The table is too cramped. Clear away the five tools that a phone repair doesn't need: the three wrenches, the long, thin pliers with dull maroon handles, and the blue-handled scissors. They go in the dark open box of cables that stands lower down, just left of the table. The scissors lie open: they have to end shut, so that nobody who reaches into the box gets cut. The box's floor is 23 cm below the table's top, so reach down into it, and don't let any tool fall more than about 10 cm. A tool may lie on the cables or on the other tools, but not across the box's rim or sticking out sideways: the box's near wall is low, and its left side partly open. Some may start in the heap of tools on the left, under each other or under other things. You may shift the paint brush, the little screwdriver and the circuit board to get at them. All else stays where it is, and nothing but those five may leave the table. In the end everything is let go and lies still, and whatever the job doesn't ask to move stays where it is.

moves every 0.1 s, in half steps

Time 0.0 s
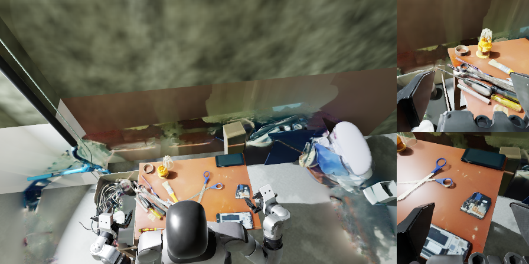C556 R554750341459559569588507546081e561746279 L419752326524527593597495476082e441759266

L507506505488512505493
L515514509475526512493
L525526514458542524484
L532534517449552531487e411426492
L534538519445558541480e406412504
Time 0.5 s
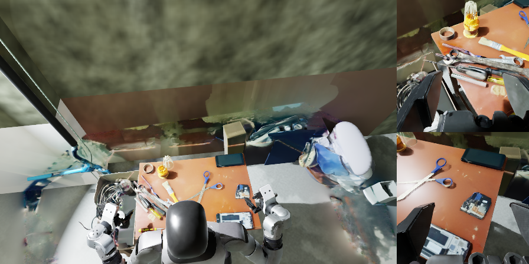C556 R554750341459559569588507546081e561746279 L422755329539555574587502452061e429750266

L538538519448558543487
L536536521456558544483
L528536518460556548489
L522536516466558551486e451410563
L518532517473562553491e464404567
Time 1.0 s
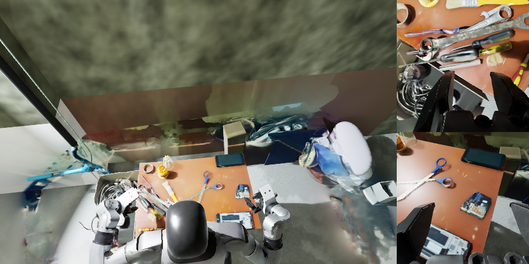C556 R554750341459559569588507546081e561746279 L429763333536588531553508416036e414732276

L520528516478566548491
L520526518484568544495
L513528513488570543500
L511532507488572543500
L504536504492574543500
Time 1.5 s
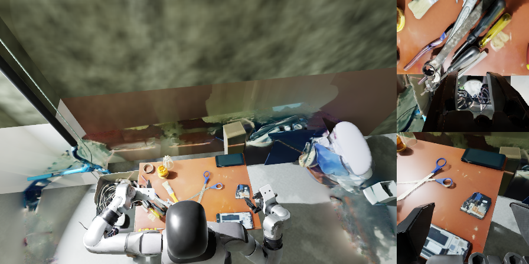C556 R554750341459559569588507546081e561746279 L435767338515598511497511401030e411719291

L501532506496578545500
L497524510504578544500
L500516520512578541500
L513520531513562533500e507512536
L526526542514550525500e514522547
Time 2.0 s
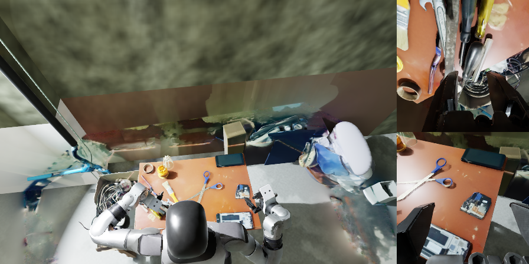C556 R554750341459559569588507546081e561746279 L438773341493599512443506418030e413725299

L530528542509528515500
L525530536505512510500
L509510529505500506500
L498498520504498504500e505496514
L491490513506496503500
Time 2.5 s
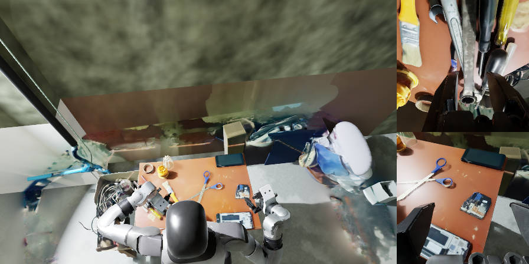C556 R554750341459559569588507546081e561746279 L442778345489598514435503424030e416730305

L495490512506498501500
L499492510
L499490512
L497490510
L499492508
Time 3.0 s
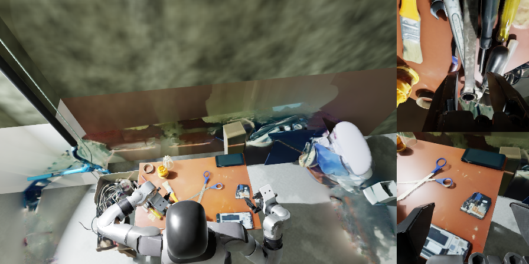C556 R554750341459559569588507546081e561746279 L442777346489598515435504424030e416729306

L499496506
L500498504
hold
hold
hold
L502520502500498500495
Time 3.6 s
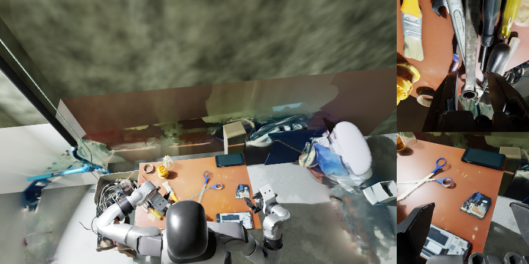C556 R554750341459559569588507546081e561746279 L442777347489598516436505424029e416729306

L502540504500496500495
L498550502
L494544499
L496534498
L498530496e502500504
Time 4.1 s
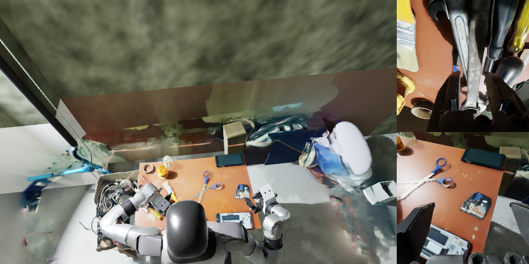C556 R554750341459559569588507546081e561746279 L442785348489598516437506423025e417733306

L498520496e500496504
L495512494
L497508492496500500475
L497504494498500500475
L500502496498500500489
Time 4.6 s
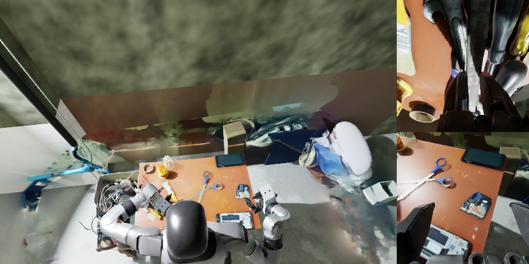C556 R554750341459559569588507546081e561746279 L442787348488598516437505423012e417732307

L500502496498500500489
L500502496498500500489
L500478496
L500454496
L502430500
L507418505
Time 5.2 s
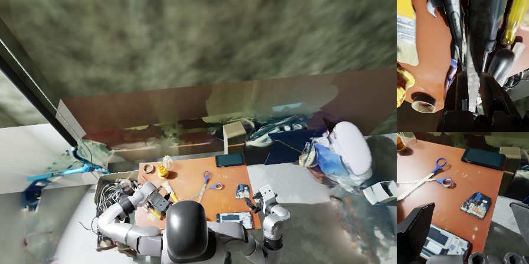C556 R554750341459559569588507546081e561746279 L441779347488598515437504422012e416729306

L504444504
L504472502
L502492502
L500494504
L501494506
L501494506
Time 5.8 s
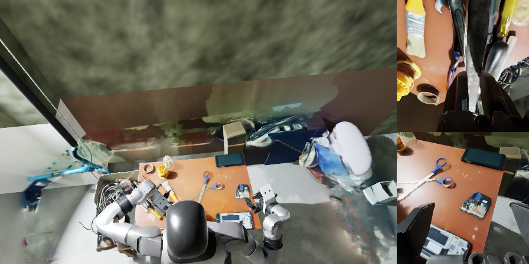C556 R554750341459559569588507546081e561746279 L442774347489598515437504423012e415726307

L500496504
L500496504
hold
hold
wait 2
R486506505495484492500 L477498492500482496490
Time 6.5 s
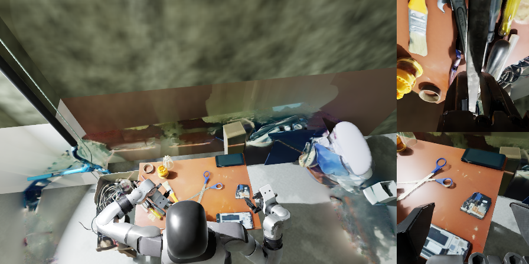C556 R553750341459560569588507547081e561746280 L441774347489598516437505422012e415725305

R471512511493468485500 L453498486501464494490
R449522517489446471493 L419496475503436490490
R435528520489432465493 L405492472507422485490
R428532522490424459491e540444543 L393490469511412485490
R428534524494424458494e537438553 L395488473513410485490
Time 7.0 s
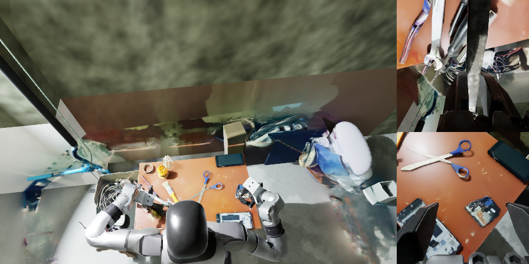C556 R542754345451575544560492580072e567738288 L422773340488599512483510402012e412717294

R424536521498424460492 L401490475513410487490
R424534523505426461495 L408494476513408487490
R426536523511428461492 L417500471511408487490
R430538522515430461494 L423502469509406487490
R434540524519432462492 L437506467509406489490
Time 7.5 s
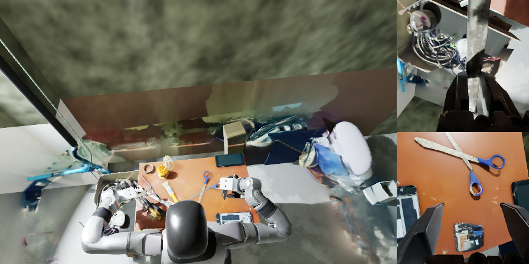C556 R526760351457587524503474597060e570729304 L405773335491599513549516414012e413709289

R436540522521434464495 L447510467509406489490
R435540520523434468493 L459514464507406487490
R433540520525434470495 L467516463507406485490
R431536518524430472494 L475538464509408487490
R431532516522430472500 L481558468509410487490
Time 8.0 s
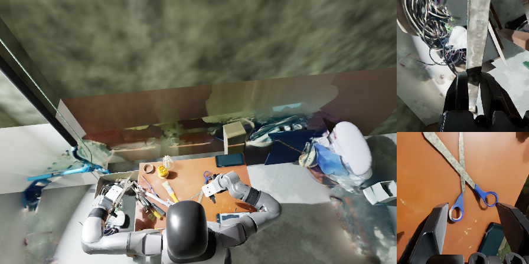C556 R510767356464591520450463578050e563729320 L399778330492599515592513464012e413712289

R431528512520428472500 L488598477509420489490
R431526512520426474500 L488626483507430489490
R430522508518424472500 L489646491505444493490e501622510
R432518506515424469500 L479646494506450499490e517630513
R432516502515424467500 L476632496504462504490
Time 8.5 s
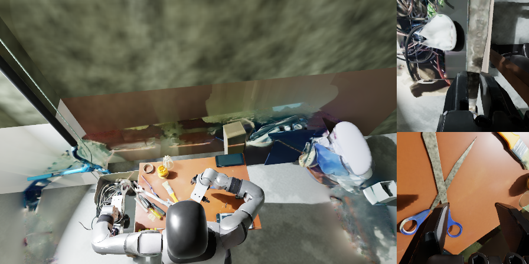C556 R494772357471595514413468538049e551731332 L403805329498599516600501506012e413731291

R432514502517424466500 L470616499505472510490
R432514500521422468500 L479606492499492512490
R432512502525422470500e407462538 L488604483495506512490
R432510504528422473500e408460526 L486580481495514514490
R432510504530424477500 L484562477493514515490
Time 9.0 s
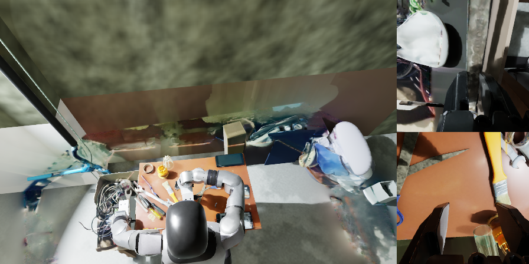C556 R476775355485598516404490472049e528726342 L404830332494598520599503514012e425750301

R426522509525438484500 L474530478493510515490
R421526517523452488500 L476512478493506511490
R432524520516474495500 L472498478495504510515
R452518526510492497500 L486500483494504505515
R476506522 L491500487496504504512
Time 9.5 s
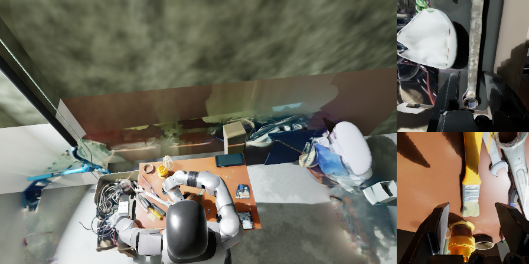C556 R462782356486597521415500447049e511725340 L402832331490597520599507512025e429752304

R487496517 L495504484494504503500
R495488512 L495502488496504502500
R493488509 L497502492
R491488507 L497500494
R493488507 L497500494
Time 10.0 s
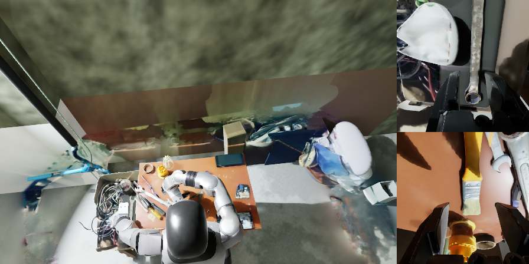C556 R462782357487597523415501447049e509724339 L401832329490598519599509510026e429752304

R494490505 L500500498
R496494502
R498494502
hold
hold
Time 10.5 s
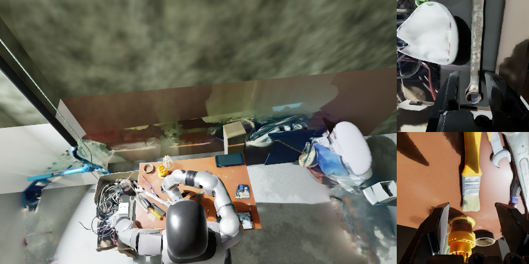C556 R461781358486596523415501447049e509724339 L401832329490598518599509510026e428752304

hold
hold
R498522500
R498544500
R502556502
R506552503
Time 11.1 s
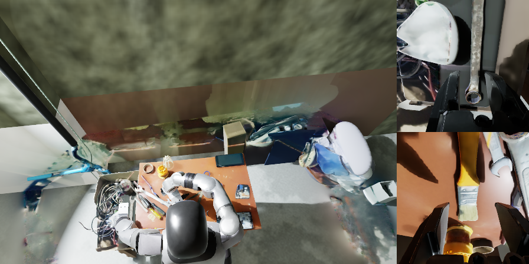C556 R460787357485596523415500447049e508726338 L401832329490598518599509510026e428752304

R506542503
R506536503
R506524503
R504514502
R504508500
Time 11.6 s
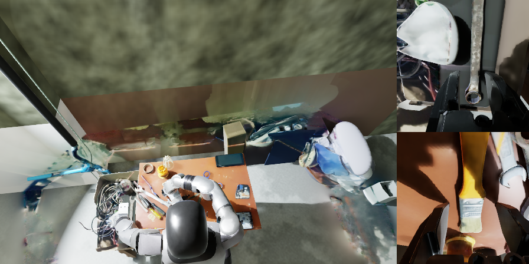C556 R460791358485596524415500447049e506729337 L401832329490598518599509510026e428752304

R504506498
R504506498
R504508498
R504506498
R504506498
R504506498500500498460
R504506498500500498460
R501506494498498500465
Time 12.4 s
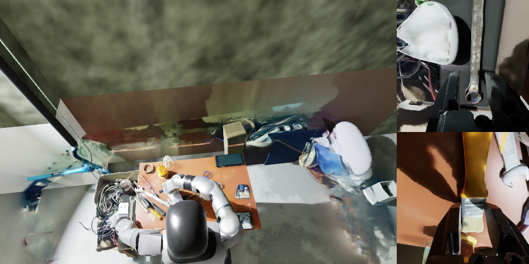C556 R461791358486596525415501447023e506729337 L401832329490598518599509510026e428752304

R501506494498498500477
R501506494498498500477
R502506496498500498477
R504484496
R504462496
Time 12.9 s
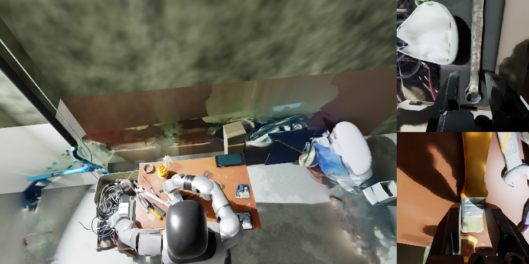C556 R461791359486596525415502447023e506729337 L401832329490598518599509510026e428752304

R499438494
R493424493
R493446493
R493472493
R493490495
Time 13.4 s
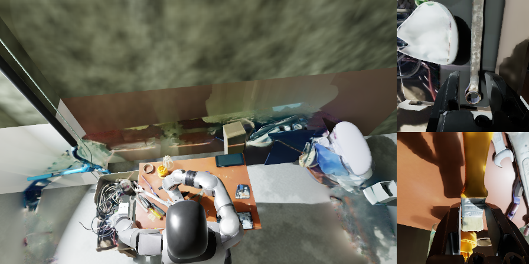C556 R461781358487596524415502447023e509724339 L401832329490598518599509510026e428752304

R496492496
R496492498
R496492498
R496494500
hold
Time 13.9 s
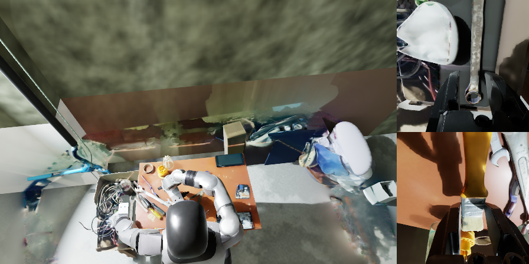C556 R461780358487596524415501447023e510723340 L401832329490598518599509510026e428752303

hold
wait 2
R529500506500504502490 L494470501
R555498513500508502490 L488440499500500496500
R596498520498514502490 L491394509493516493500
R612496518498516502490 L510374521489530485500
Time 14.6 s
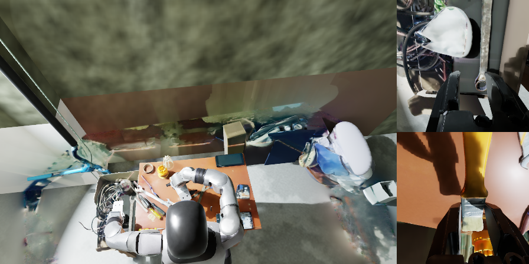C556 R474780362488596525411501454023e521724341 L396820329490598516599509506026e419743298

R630496521498522502490 L508356517475552490500
R628496517498524504490 L509356515467568493500
R628498515498530504490 L509362507462580503500
R628500517500534504490 L504370500461582510500
R628502517500544502490 L520392504467586515500
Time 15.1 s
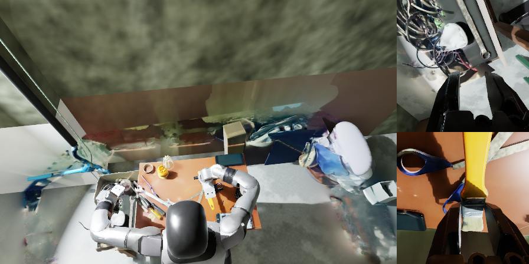C556 R506780367495596526402501478023e546722337 L398788334496600499588503453026e413722299

R630504519502550500490e576502451 L531412509474588518500
R626514519500550502490e562506452 L558442517485590517500
R622520521502546502490 L575458530497592514500
R596532524504528500490 L592474536503594510500
R574546518504514498490 L594478540507594507500e501508506
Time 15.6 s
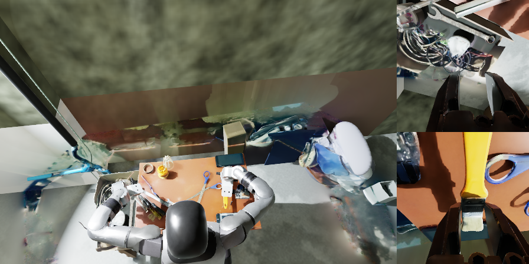C556 R530784371502596527400500509023e558723329 L412777338484599497540504408026e413716300

R541550510 L594482540507594505500e501514510
R528548504 L590478546508596501500
R514532501500500498516 L582476545508594501500
R514516499500502496516 L577484535502592502500
R510508499500502498514 L579500529498576502500
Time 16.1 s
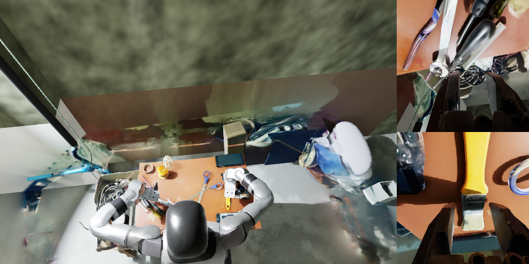C556 R534790372502596527400500510037e558725328 L431775344486599508474504404026e414719304

R508508497 L583512533498560502500
R508508497 L569518528500534502500
R508506495 L548518524504514502500
R508504497 L522508518506502501500
R506502497 L509498515506500501500
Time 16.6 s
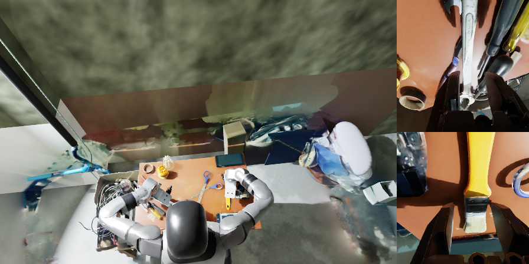C556 R534791372503596527401500510038e558726328 L443779348488599509454502411026e418724312

R506502499 L503492512
L503492512
L503492512
L503492512506502499500
L505492510
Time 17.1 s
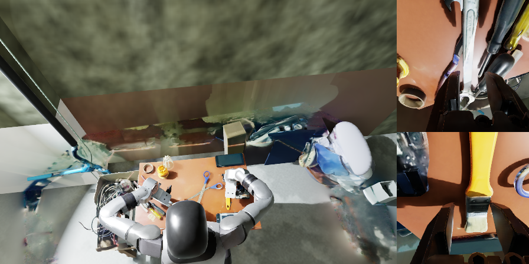C556 R535791372503596527401500510038e558726328 L442779348487599509454502411026e418724312

L505494508
L502496504
hold
hold
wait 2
L500520500
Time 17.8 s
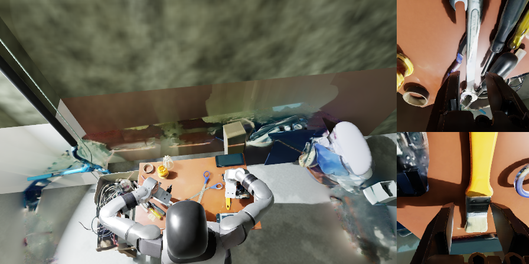C556 R535791372503596527401500510038e558726328 L443779349488599511454504411026e418724312

L500540502
L500550502
L496546500
L498538500
L496532498
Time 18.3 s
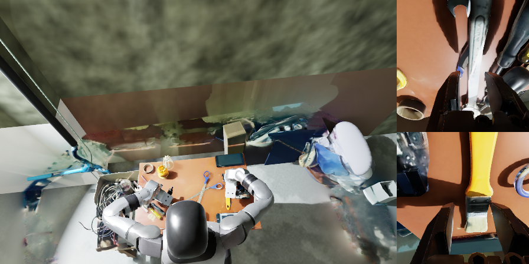C556 R535791372503596527401500510038e558726328 L443787350488599511454504411026e419728313

L498520498
L498512496
L500506496498500500475
L500506496498500500475
L500506496498500500487
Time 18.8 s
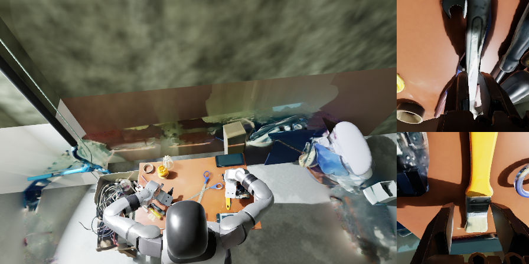C556 R535791372503596527401500510038e558726328 L443788350488599511454504411011e419729313

L498506496498498500490
L498506496498498500490
L500504496498500500490
L500480496
L502456496
L500428498
L506414503
L504440504
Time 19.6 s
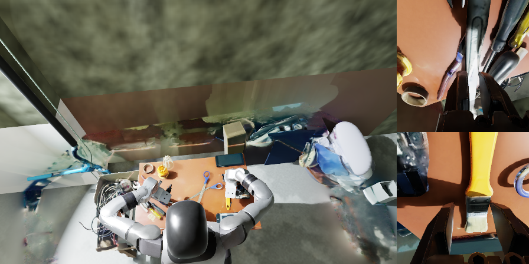C556 R535791372503596527401500510038e558726328 L442778349487599511454503411011e418724312

L506470501
L504490502
L502490504
L500490504
L500492504
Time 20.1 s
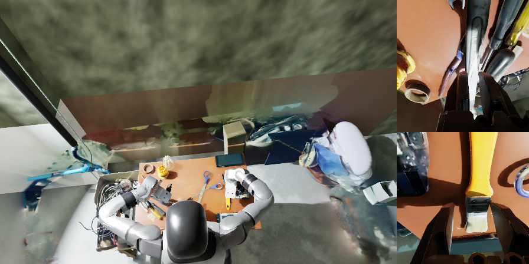C556 R535791372503596527401500510038e558726328 L443776349487599510454503411011e418723312

L500494504
L502496502
hold
hold
hold
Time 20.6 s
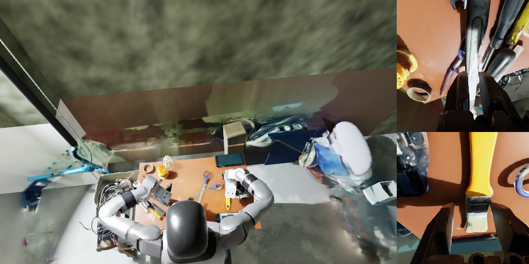C556 R535791372503596527401500510038e558725328 L443775349488599511454504411011e417722311

hold
R500470498 L471498489506498499490
R500440498 L442496477512498501490
R511410487 L402494456516510505490
R516398478501498506500 L391494449518526504490
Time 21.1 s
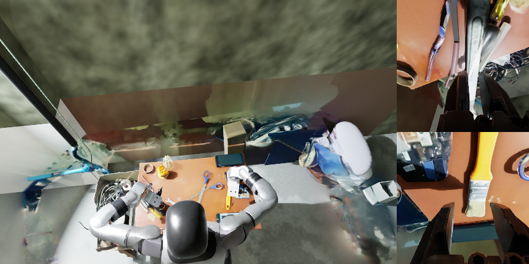C556 R540782370506596527401503512038e561720325 L429774344484597518454509411011e413717301

R544412456498496504500 L381496444509550513490
R551428443497494506500 L389500448502570520490
R544452452497494506500 L395508451495582531490
R525466464499494508500 L401512447491586537490
R503482484501496508500 L418538455493580533490
